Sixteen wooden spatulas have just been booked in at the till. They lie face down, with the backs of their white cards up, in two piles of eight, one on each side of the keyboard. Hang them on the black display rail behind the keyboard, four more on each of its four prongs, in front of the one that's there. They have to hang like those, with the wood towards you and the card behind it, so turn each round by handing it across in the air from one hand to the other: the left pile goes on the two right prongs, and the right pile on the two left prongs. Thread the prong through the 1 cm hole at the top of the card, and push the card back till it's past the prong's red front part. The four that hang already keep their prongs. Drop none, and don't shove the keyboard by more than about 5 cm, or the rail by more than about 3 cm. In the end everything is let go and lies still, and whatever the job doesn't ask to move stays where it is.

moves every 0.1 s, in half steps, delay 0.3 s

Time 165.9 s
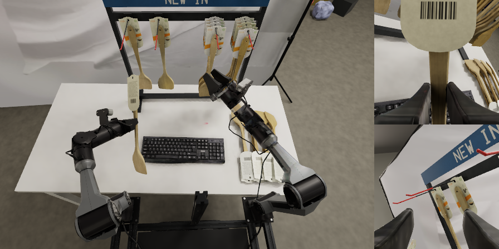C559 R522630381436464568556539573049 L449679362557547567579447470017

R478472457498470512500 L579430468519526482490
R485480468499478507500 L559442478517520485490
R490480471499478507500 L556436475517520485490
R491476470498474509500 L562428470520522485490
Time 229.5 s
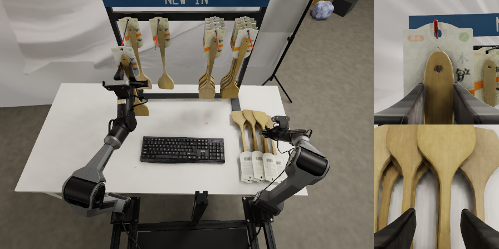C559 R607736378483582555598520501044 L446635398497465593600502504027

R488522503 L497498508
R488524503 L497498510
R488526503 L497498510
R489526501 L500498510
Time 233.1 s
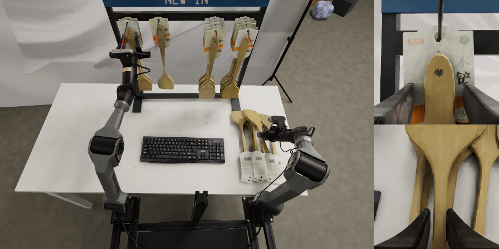C559 R595729371463582543593534514015 L445635437499463593600500501049

R430462495489496517490 L506484418506500505500
R424462499489498517490 L511482406508502509500
R423464500488500518490 L517486401509504515500
R423464503489500520490 L523492401509506517500
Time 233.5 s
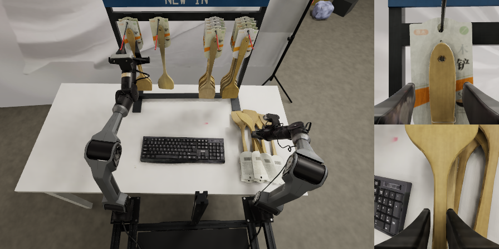C559 R584724368453581533588545515015 L444638431499466594600501502049

R424464506491502521490 L527498402509506520500
R445470508496502515490 L522496431509506515500
R443474508493502515490 L525500430509508515500
R435474507492502517490 L530506424509512517500
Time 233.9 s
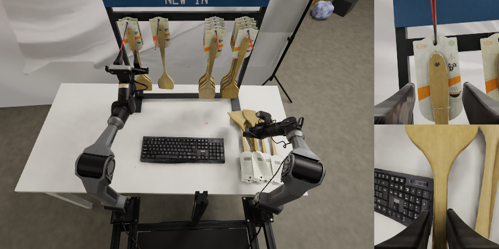C559 R574721367446580526584553511015 L445637418502464593600508501049

R424472506489502520490 L534510412509514520500
R442478505492502517490 L528504433509512515500
R442478505490504515490 L531506435509514515500
R435478505489504517490 L536512429509516515500
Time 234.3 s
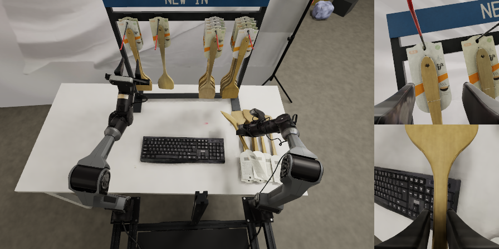C559 R563717367439576521579561507015 L449638405511462592598519496049

R423474503487504520490 L540518417509520517500
R441478504492502517490 L531510438507514513500
R442478502490502515490 L534512438507516513500
R436476500489504517490 L538516430507520513500
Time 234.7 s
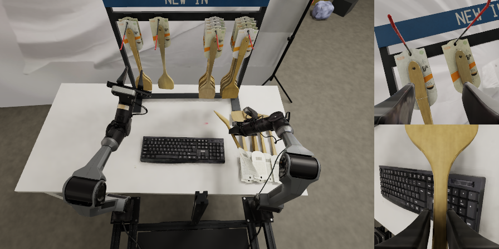C559 R555716367434573518575566502015 L453640396520461590596527491049

R424474499485504519490 L544522420509524515500
R442476500490504515490 L534514438507520511500
R442476500488502516490 L534512438507520511500
R437472496486502517490 L535516431506522512500
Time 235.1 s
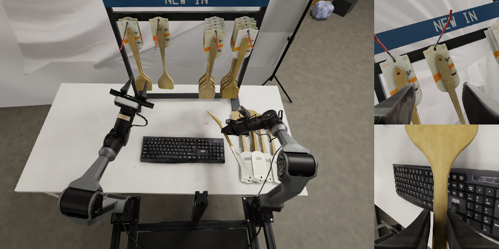C559 R544713367428569513569572496015 L459644384533461586591537481049

R425470494482504519490 L539522419508526516500
R443474495489502514490 L529516441507520511500
R444474494489502514490 L529514438507520511500
R438472491488502516490 L529516428507520511500
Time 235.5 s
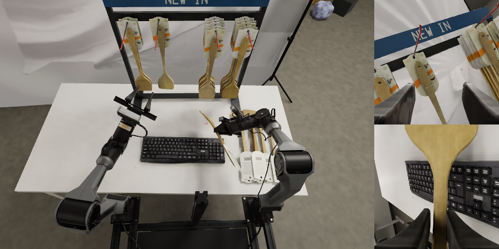C559 R535711366424564508563576489015 L465647374546462580585545472049

R428468488483504518490 L534520415507524513500
R443472491488502516490 L525514436505518509500
R445470492486502514490 L524516435505518509500
R439466490486502514490 L524520427507518511500
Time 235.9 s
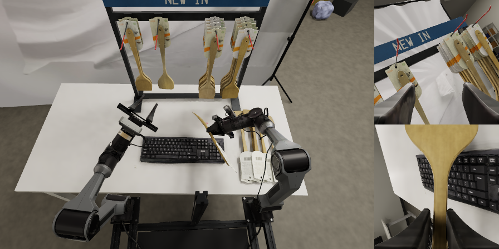C559 R526709364420560503558579482015 L470649364558464573578552465049

R429462487482502516490 L529526416507522513500
R445468489487502513490 L523518436505516509500
R445468492486502514490 L523522436505516509500
R439464490483502515490 L523526429507518511500
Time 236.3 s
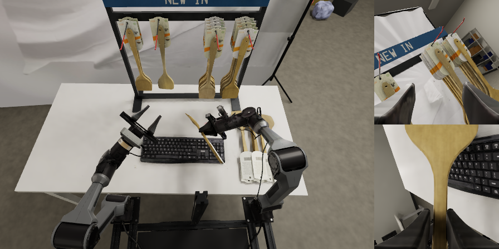C559 R517706362417555499553580474015 L474652353567466566570559459049

R430460488482502516490 L529532416507522513500
R446466488487502513490 L523524436505518509500
R443466491486502514490 L524528437505518509500
R439464493484502513490 L527530434507520511500
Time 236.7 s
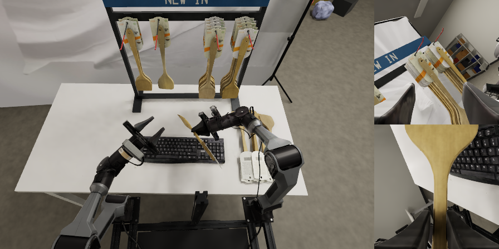C559 R509703361414551495549581467015 L477655344574468559563565457049

R437462496483502515490 L528534433507522511500
R447466496487502513490 L525528443505520509500
R453470498488502511490 L526522457504518508500
R456474501490502510490 L526518470502518507500
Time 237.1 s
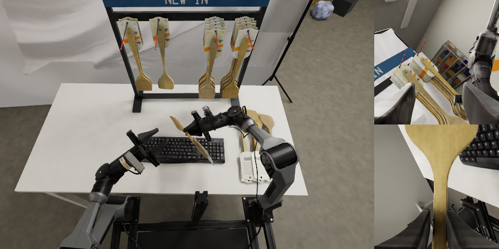C559 R499699359411545490545580459015 L482659332582471549552572455049

R459476500490502510490 L526516477503516505500
R463476501493504509490 L522516485502512504500
R470478502494504508490 L517512488502512504500
R472478503497504508490 L515512491499510504500
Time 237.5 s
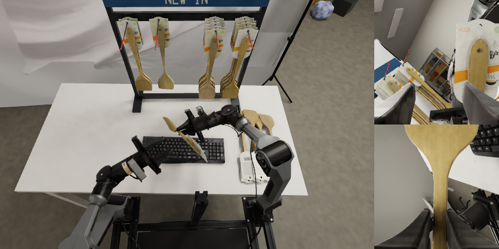C559 R492696358409540487542578453015 L486662326588475540544576452049

R475480506497504508490 L513510493499508502500
R475480506497504508490 L513506493500508503500
R475480506497504508490 L513504493500508503500
R481482505498504506490 L509504495
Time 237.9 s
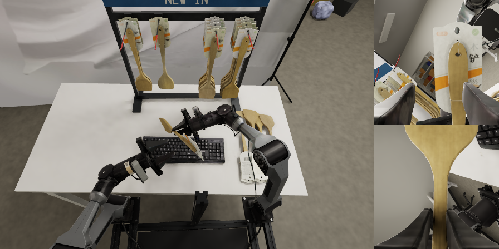C559 R488695357409538485540577450015 L488664325591477535538578451049

R486484504499504504490 L507502495
R491484505 L504502498
R492484507
R493486505
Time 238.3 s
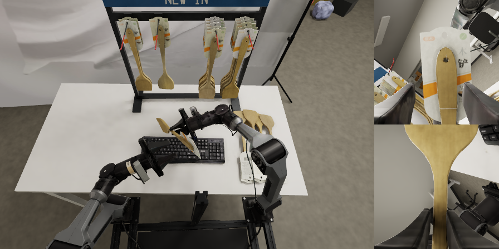C559 R485694357408536484539576448015 L490665323592479532536579450049

R493486505
R495488503
R498490503
R499492502
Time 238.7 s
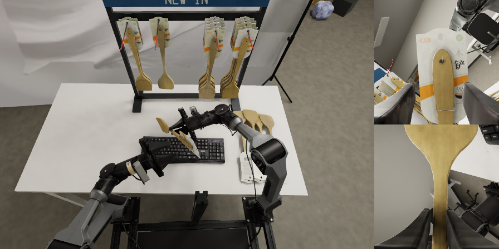C559 R484694358408536485538576447015 L490665323593479531535579450049

R500494500
R500496500
hold
hold
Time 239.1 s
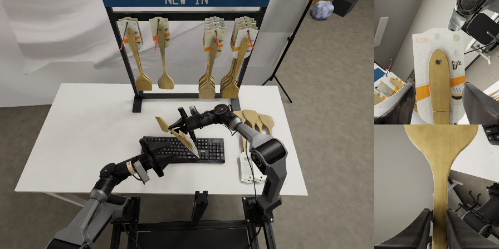C559 R484693358407535486537576447015 L491665323593479531535579450049

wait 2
L519496505501506496500
L535492510501512493500
L541488512502512491500
L528486510505508494500
L523488510504504495500
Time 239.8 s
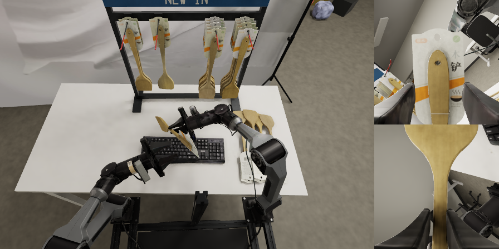C559 R484693358407535486537576447015 L492665323593478529535578448049

L520488511
L519490508
L518492509
L515492510502502497500
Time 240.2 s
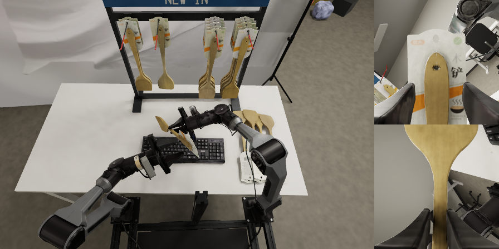C559 R484693358407535486537577447015 L497665325594476525534577447049

L511492509
L511492506
L513488503
L510488500
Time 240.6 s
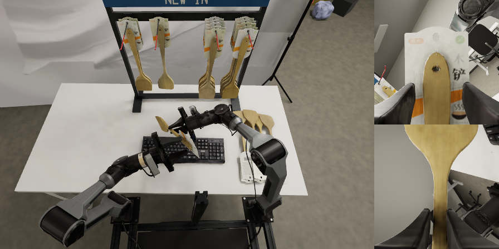C559 R484693358407535486537577447015 L500665327594476525534577446049

L506488499
L501492498
L500492497
L500492497
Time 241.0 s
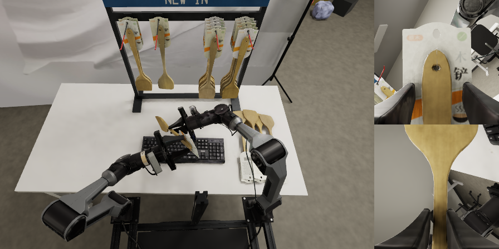C559 R484693358407535486537577447015 L502665329594475524534577446049

L500492497
L500492497
L500494497503500500460
L500496497503500500460
L500496497500500500465
L500498497500500500474
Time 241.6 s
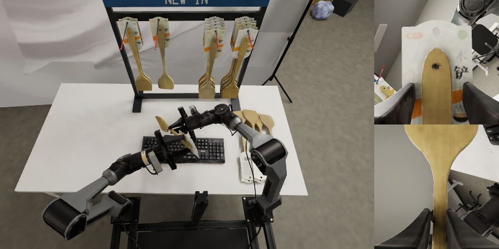C559 R484693358407535486537577447015 L503665329594475524534577446042

L500498497500500500474
L500498497500500500474
hold
hold
